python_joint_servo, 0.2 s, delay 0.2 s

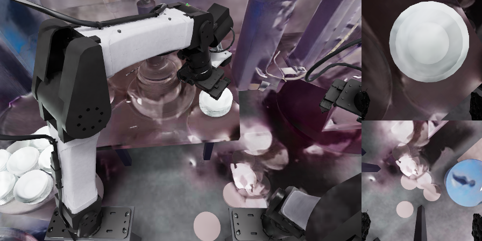R joints -38 66 67 -69 0 -1, 195 -381 187, 28 -22 -93, -61 -79 0, 94. L joints -41 114 102 -59 0 -1, 347 -70 128, 24 -21 -95, -65 -76 0, 93. Camera -82 -9 561, 58 2 -81, 2 -100 -2
right.servo_j([-0.662, 1.160, 1.162, -1.204, 0.002, -0.011])
right.gripper.move(0.094)
left.servo_j([-0.719, 1.994, 1.777, -1.025, -0.002, -0.014])
left.gripper.move(0.093)

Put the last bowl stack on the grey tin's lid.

left.servo_j([-0.730, 2.007, 1.651, -0.877, -0.013, -0.017])
left.gripper.move(0.094)
